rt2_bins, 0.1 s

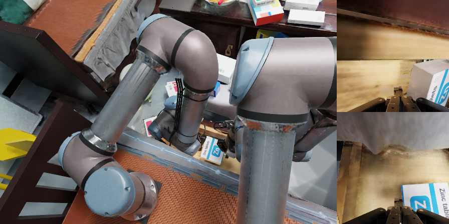R 295 14 202, -30 11 -95, 4 99 11, 0. L 295 150 142, -31 -44 -84, 15 -90 42, 1. Camera 66 -2 1217, 30 32 -90, 38 -91 -19

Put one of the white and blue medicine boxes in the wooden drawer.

0 130 121 131 128 128 128 254 128 117 128 131 130 127 255
